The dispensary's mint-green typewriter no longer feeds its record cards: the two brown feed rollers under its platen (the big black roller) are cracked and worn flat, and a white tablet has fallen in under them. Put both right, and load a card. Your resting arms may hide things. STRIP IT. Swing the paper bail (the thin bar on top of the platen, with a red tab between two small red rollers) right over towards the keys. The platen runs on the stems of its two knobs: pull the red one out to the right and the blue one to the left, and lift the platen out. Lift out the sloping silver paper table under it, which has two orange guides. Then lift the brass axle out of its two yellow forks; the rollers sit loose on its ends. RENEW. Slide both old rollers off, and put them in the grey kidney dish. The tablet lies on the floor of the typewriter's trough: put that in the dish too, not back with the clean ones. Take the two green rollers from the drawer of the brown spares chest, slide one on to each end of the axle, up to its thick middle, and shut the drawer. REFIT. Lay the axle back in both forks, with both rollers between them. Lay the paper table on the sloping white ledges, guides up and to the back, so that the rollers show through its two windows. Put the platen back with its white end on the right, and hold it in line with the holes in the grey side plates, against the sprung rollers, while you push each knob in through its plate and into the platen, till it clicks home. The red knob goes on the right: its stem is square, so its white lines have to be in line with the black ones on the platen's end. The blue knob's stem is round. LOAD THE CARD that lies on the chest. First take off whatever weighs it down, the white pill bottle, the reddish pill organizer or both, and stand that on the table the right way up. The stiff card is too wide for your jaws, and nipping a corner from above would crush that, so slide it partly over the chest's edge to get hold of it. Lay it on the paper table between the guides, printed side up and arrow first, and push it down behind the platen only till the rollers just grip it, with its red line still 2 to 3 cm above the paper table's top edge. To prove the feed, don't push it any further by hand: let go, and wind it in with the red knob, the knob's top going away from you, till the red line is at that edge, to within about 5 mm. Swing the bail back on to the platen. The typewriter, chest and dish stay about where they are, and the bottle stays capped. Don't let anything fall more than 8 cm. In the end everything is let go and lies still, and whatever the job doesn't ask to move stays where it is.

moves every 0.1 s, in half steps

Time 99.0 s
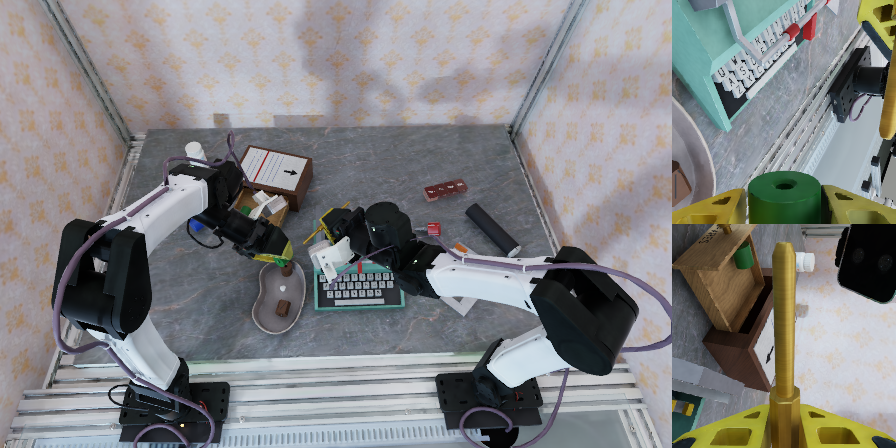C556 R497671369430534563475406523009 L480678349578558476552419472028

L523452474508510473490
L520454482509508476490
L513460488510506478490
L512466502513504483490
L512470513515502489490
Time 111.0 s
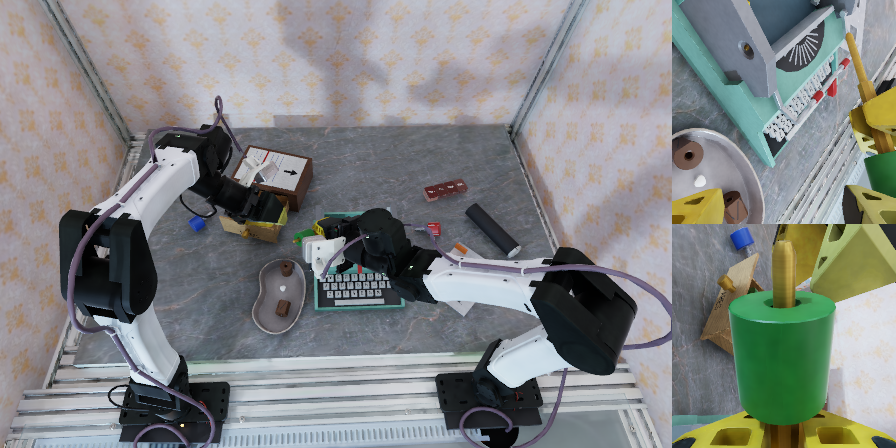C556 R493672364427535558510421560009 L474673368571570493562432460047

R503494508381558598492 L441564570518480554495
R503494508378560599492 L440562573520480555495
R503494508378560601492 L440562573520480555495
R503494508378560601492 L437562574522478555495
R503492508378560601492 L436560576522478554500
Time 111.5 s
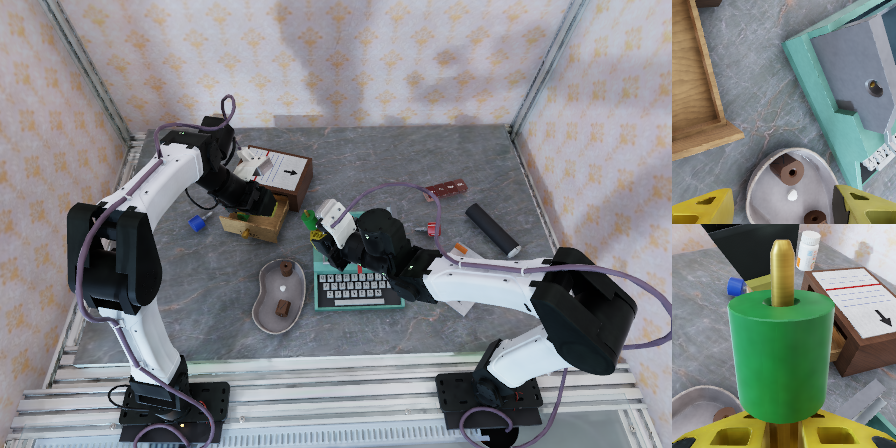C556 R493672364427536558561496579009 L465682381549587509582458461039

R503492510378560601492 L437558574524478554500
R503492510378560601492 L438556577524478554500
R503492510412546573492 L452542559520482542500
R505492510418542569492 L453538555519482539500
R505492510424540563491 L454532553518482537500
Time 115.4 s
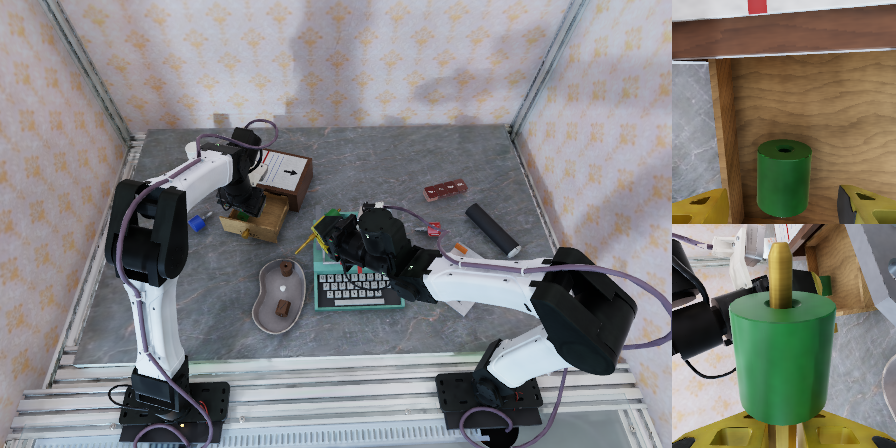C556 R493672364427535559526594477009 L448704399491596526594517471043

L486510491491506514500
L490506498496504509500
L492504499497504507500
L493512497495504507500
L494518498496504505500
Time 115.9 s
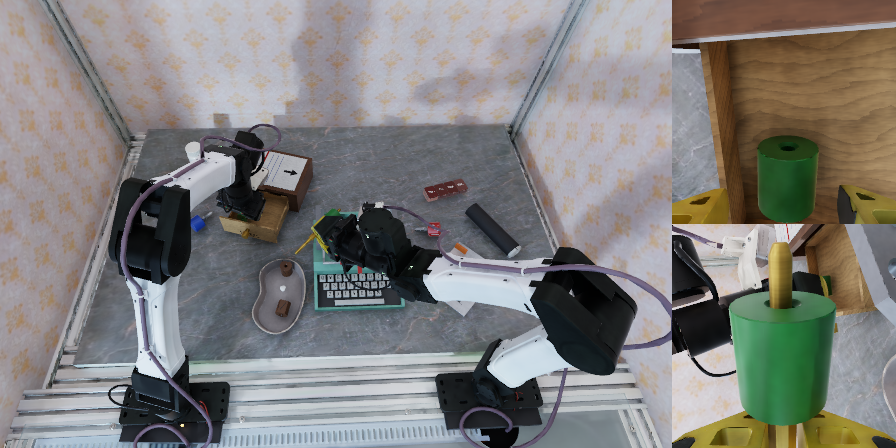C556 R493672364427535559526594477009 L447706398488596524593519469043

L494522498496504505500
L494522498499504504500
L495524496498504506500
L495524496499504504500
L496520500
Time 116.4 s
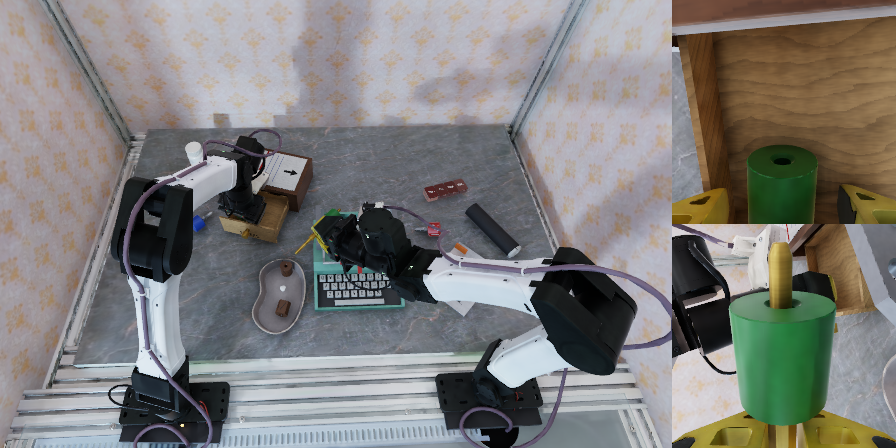C556 R493671364427535559526594477009 L447709398488596524593520469043

L496514499
L495512496496504505500
L496510494496504505500
L496508494496504505500
L494508493494504504500
L494508493494504504500
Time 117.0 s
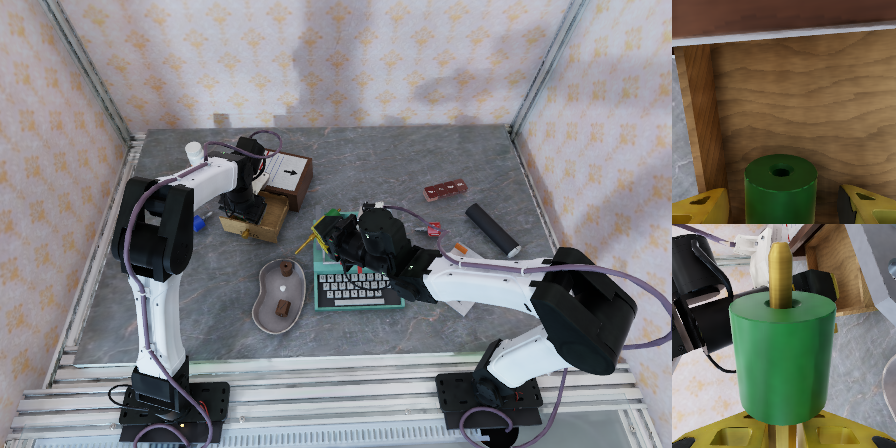C556 R493671364427535559526594477009 L447710399488596525593520469043

L494508493494502504500
L494506493496502505500
L496504494
L495504496
L495502496
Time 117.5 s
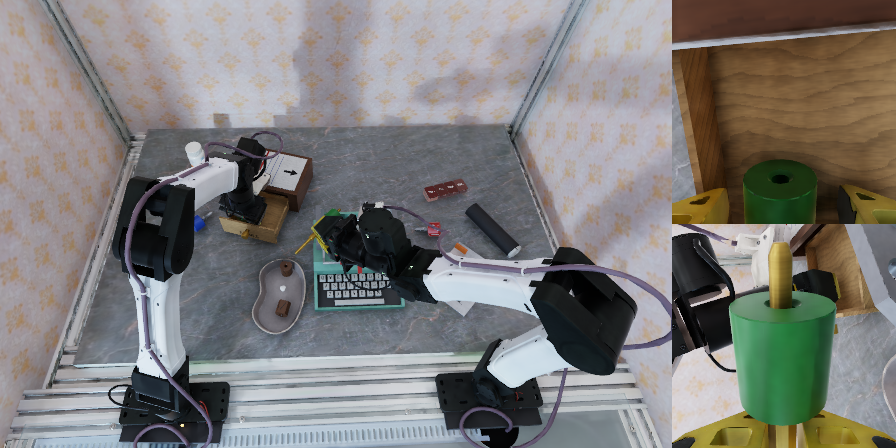C556 R493671364427535559526594477009 L447710399487596525592521468043

L496504494
L496502494
L496502494
L496502494
L496502494
L496504494
L496502494
L498502495497500501475
L498502495497500501475
L498500495498500499486
L500500496498500499491
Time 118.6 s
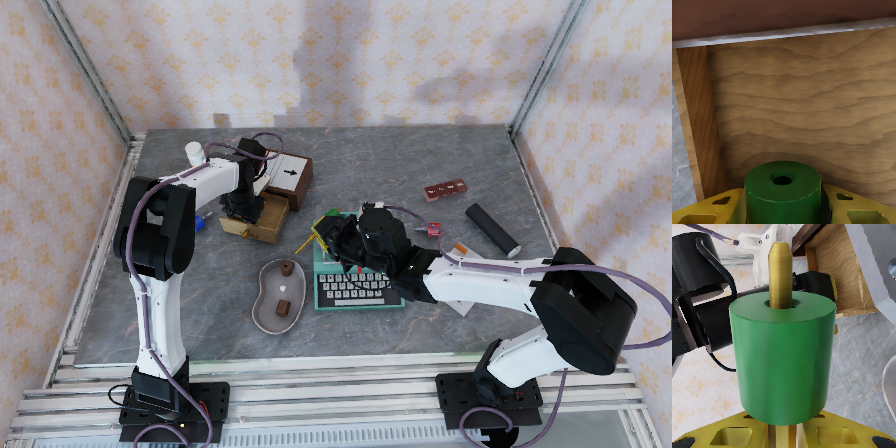C556 R493671364427535559526594477009 L446711399486596525592522468028

L500500496498500499491
L502500494498500499491
L502478494
L500456496
L500428496
L501404498
L515388484499500487490
L525376473501502475490
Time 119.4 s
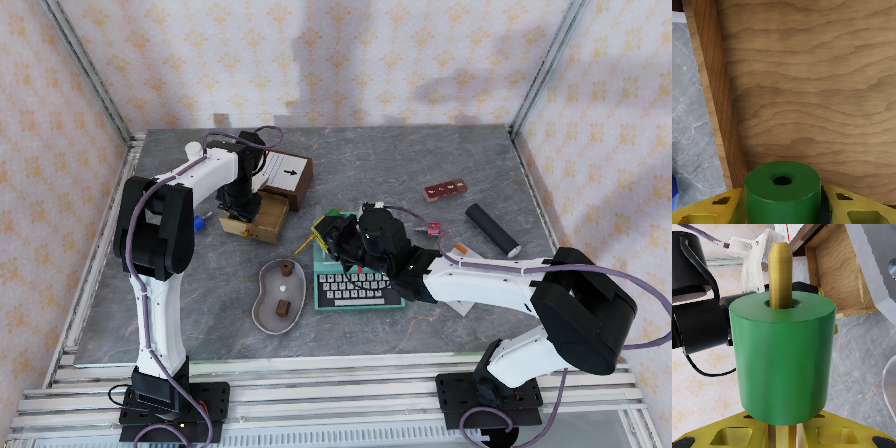C556 R493671364427535559526594477009 L445704394483598515591521465028

L542382458500504461490
L556390444500506451490
L553410452501504453490
L556424438495506451490
L559436437494506448490
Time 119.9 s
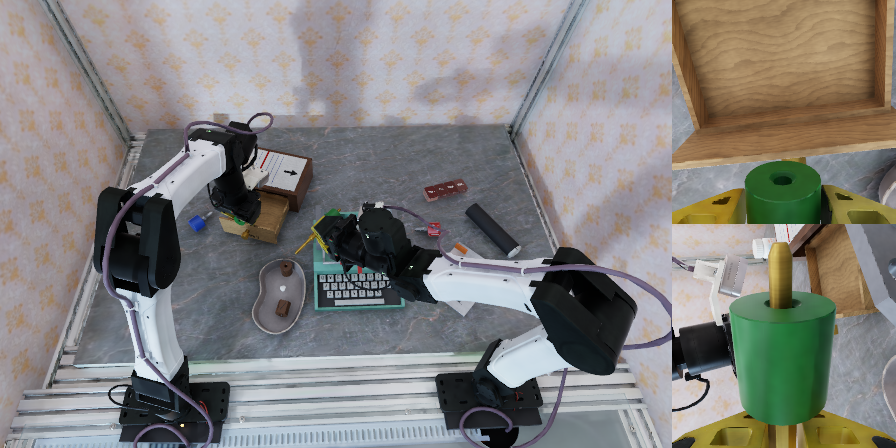C556 R493671364427535559526594477009 L451693383501600506592502460028

L557444447495506451490
L559438446496504449490
L565434443497506447490
L561436448498504450490
L564432445499506448490
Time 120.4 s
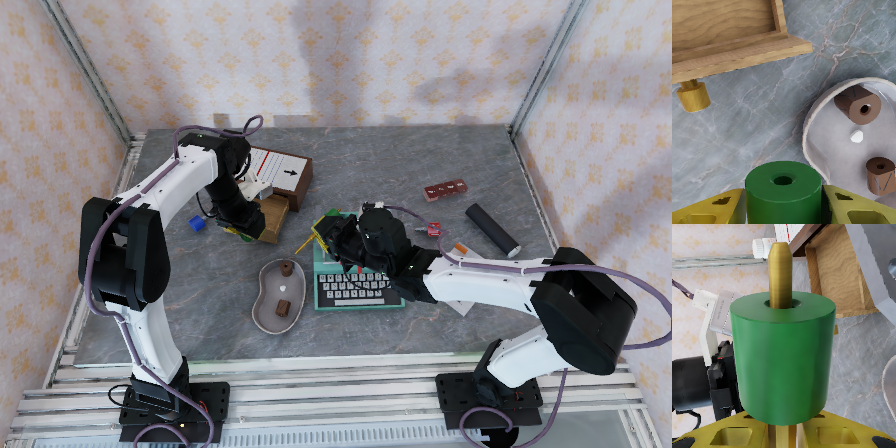C556 R493671364427535559526594477009 L457689369520598492588478458028

L567432442497506445490
L564436445498506450490
L568432440497506447490
L570430435494506444490
L563434443497504447490
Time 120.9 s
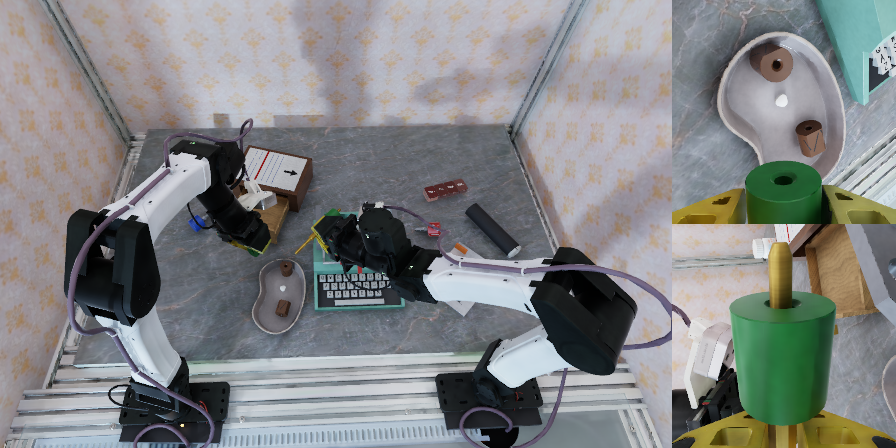C556 R493671364427535559526594477009 L464684357539590481580457459028

L567432438496506445490
L570430435494506444490
L566432440495506447490
L564432445496504449490
L560434455498504450490
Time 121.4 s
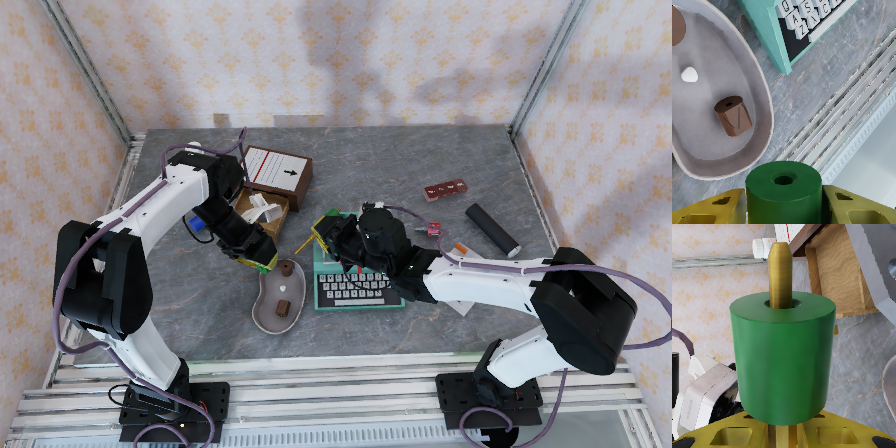C556 R493671364427535559526594477009 L471680345554579470569438462028

L559438458499502452490
L554440465499502457490
L548444471502500460490
L543446489505498465490
L540450501507498471490
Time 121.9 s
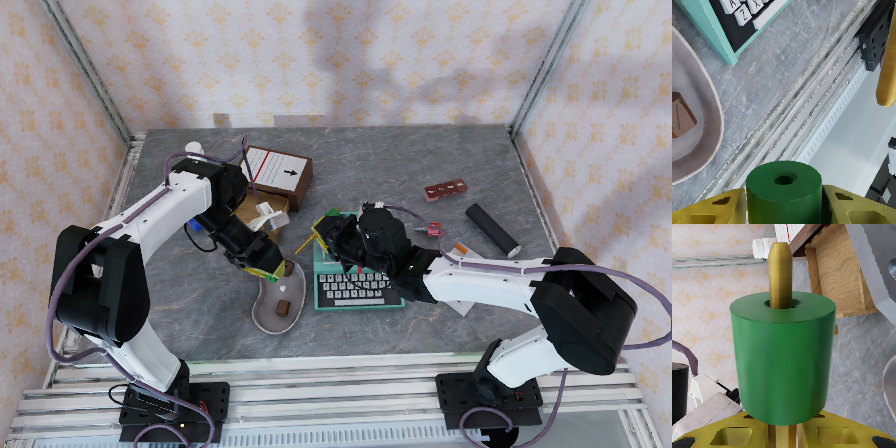C556 R493671364427535559526594477009 L475677339562570464560429464028

L539454511508498473490
L541456516509498476490
L541456522509496476490
L542458525509496476490
L536460524509494478490
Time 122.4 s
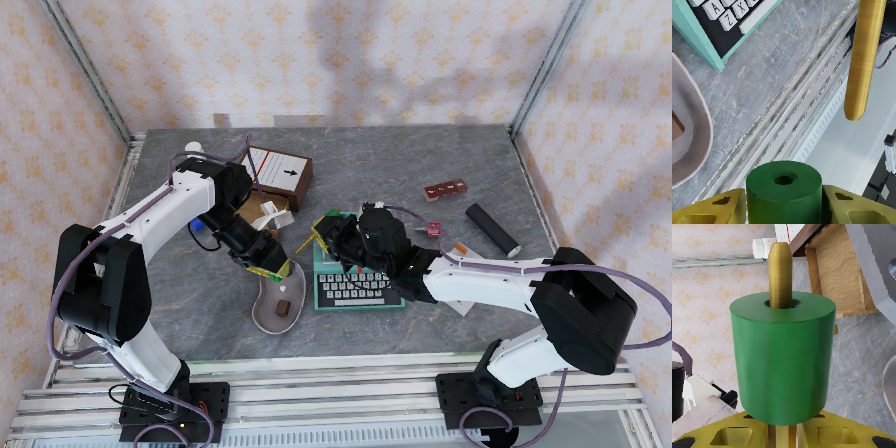C556 R493671364427535559526594477009 L477676339563569463558428463028

L533462521509494478490
L532460523509494478490
L533460521509494478490
L531460520509494478490
L528466517508496479490
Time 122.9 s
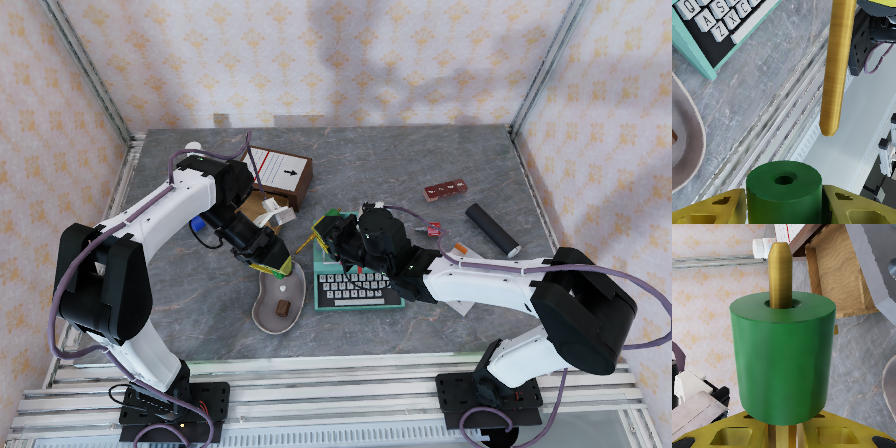C556 R493671364427535559526594477009 L479674341565567465556426464028

L520474514508496484490
L515480510507498488490
L509486505505498491490
L504488501504500495490
L500492500
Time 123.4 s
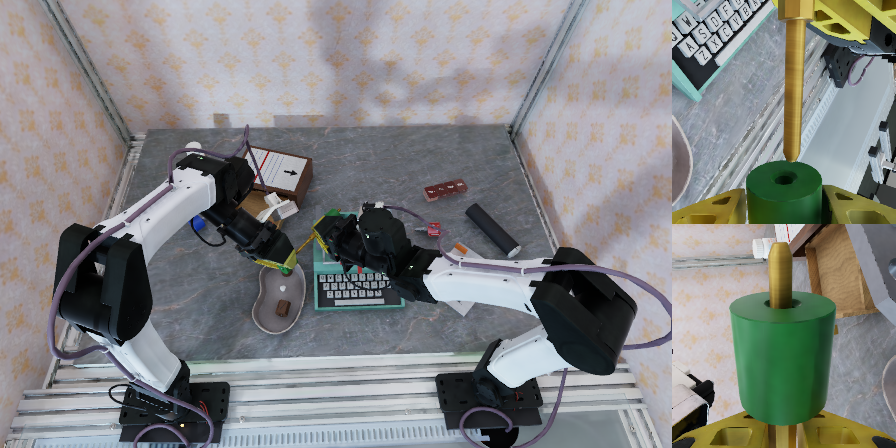C556 R493671364427535559526594477009 L482672342570563467552423463028

L499494497
L497496497
hold
hold
hold
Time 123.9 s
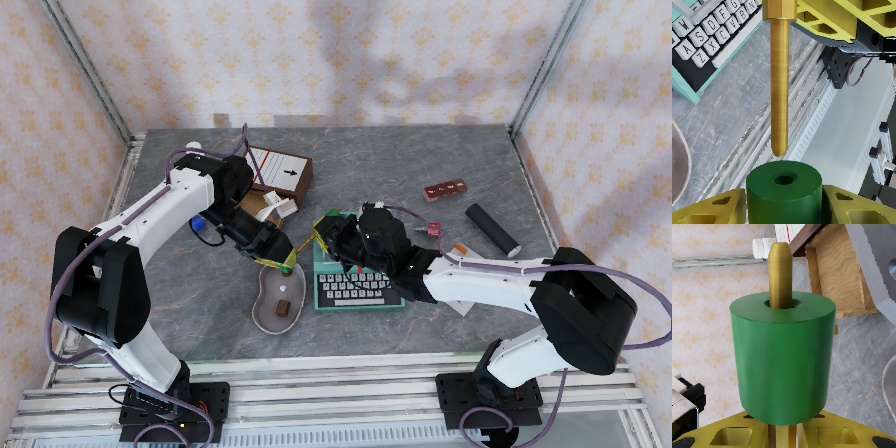C556 R493671364427535559526594477009 L482671342570563468551423462028

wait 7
L499504497
L501504498
L501504498
L501504498
L501504498
L501504498
R495500496500498500492 L499504497
R493500491500496500492 L498504499
R491500490 L498504499
R490500488 L498504499
R490500488500496500492 L498504499
R488500487 L498504499
R487500484500494500492 L498504499
R486500482500494500492
R483500478500492500492
R481500478500492500492
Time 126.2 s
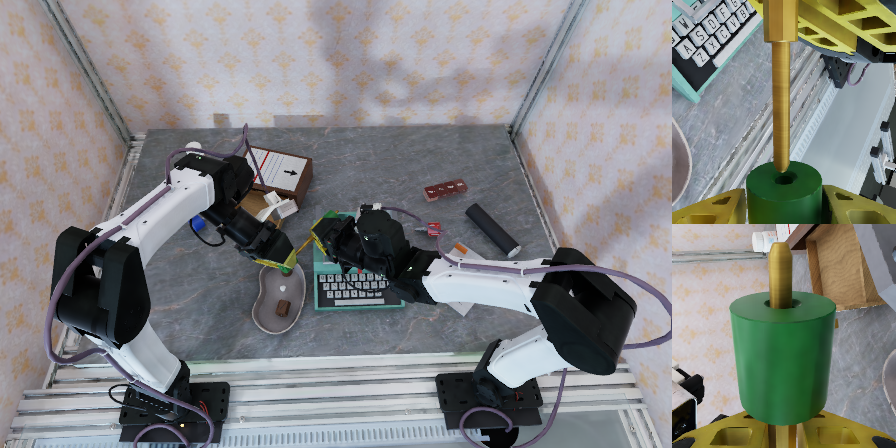C556 R491671363426535558526594478009 L482671342570563468552423462028

R486500482500494500492
R488500487
R491500490
R491500490
R491500490
R491500490
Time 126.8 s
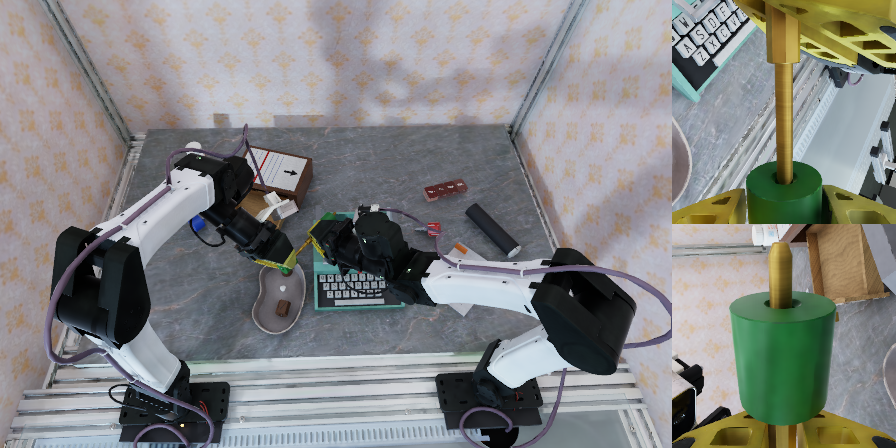C556 R490671362425535557527594478009 L482671342570563467552423462028

R495500492
R496502494
R496500494
R497500497
hold
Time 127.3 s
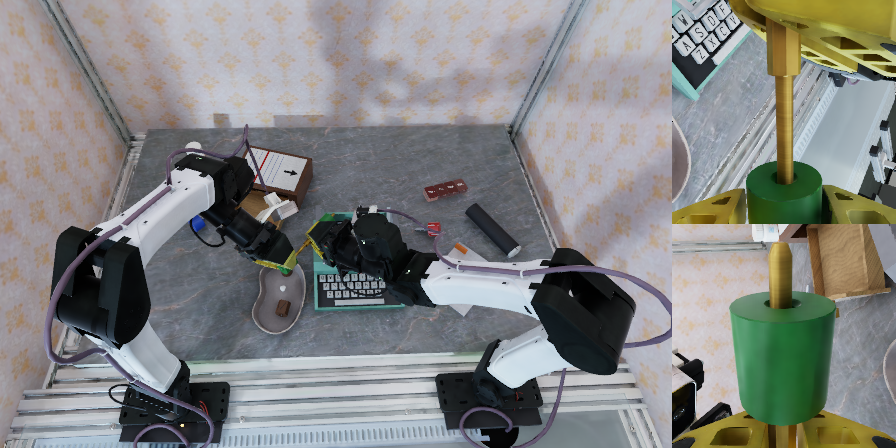C556 R490671361425535556527594479009 L482671342570563467552423462028

hold
hold
L510500512502498501509
L519502522503498499500
L524502533503496499500
L528500539505494498500
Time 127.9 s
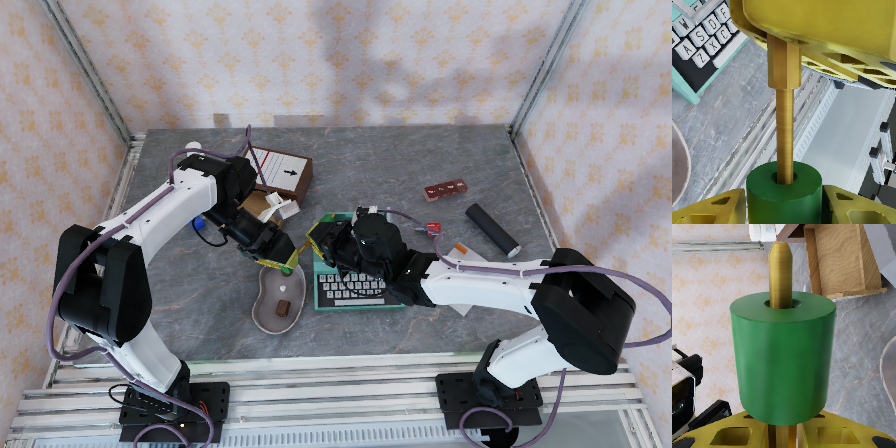C556 R490672361425536556528593478009 L483672343570563467552423463028

L527498540506494496500
R499494502 L523494535506496496500
R499494502 L522494532506496496500
R499494502 L521494534506496496500
R499494502 L523494535506496496500
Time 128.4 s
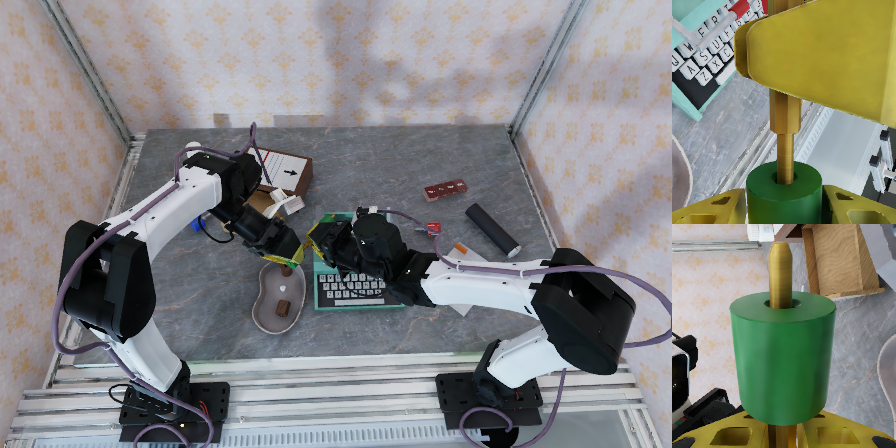C556 R490672360425536556528593478009 L485672345571564469553423463028

R499494502 L525494535506496496500
R499494502 L523494535506496496500
R499494502 L519494529505496498500
R499496502 L515496523
R499496502 L514496520
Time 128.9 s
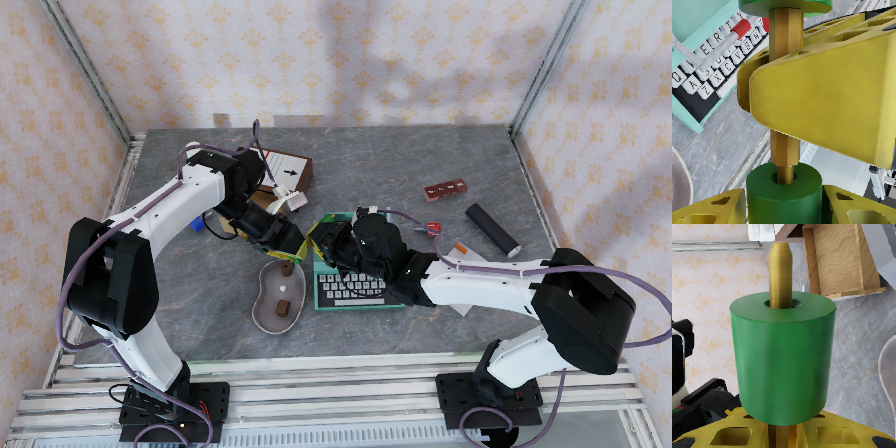C556 R490672361425536556528593478009 L487672348571563471553423463028

R499496502 L512496520
R499496502 L512496520
L509496516
L507498509
L504498506
